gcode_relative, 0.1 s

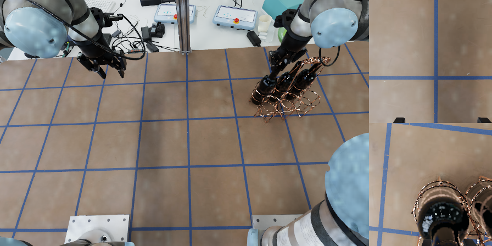R 652 -367 243, 0 0 -100, 14 -99 0, 30. L 578 251 326, 0 0 -100, 1 -100 0, 63. Camera 176 -16 792, 41 4 -91, -1 -100 -5

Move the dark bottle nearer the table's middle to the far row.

T1 G91 G1 X0.2 Y0.0 Z-0.8 A0.0 B0.0 C0.0 S0.0
T2 G91 G1 X0.0 Y0.0 Z0.0 A0.0 B0.0 C0.0 S63.1
